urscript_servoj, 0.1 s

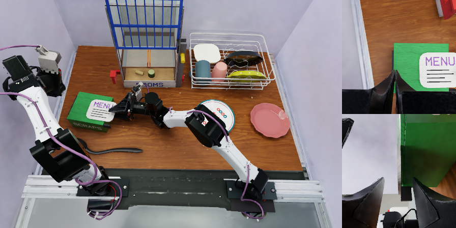R joints 53 151 101 50 -30 90, 306 290 85, 13 99 -2, 0 -2 -100, 45. L joints 36 85 81 -47 33 35, 337 465 216, 76 -13 -64, -17 -99 0, 0. Camera -168 68 934, 49 -3 -87, 1 -100 5
servoj([0.9257, 2.6430, 1.7605, 0.8687, -0.5251, 1.5679]) # right
rq_move(121) # right
servoj([0.6330, 1.4750, 1.4100, -0.8153, 0.5815, 0.6078]) # left
rq_move(255) # left

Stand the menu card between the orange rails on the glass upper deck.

servoj([0.9242, 2.6462, 1.7635, 0.8632, -0.5163, 1.5684]) # right
rq_move(120) # right
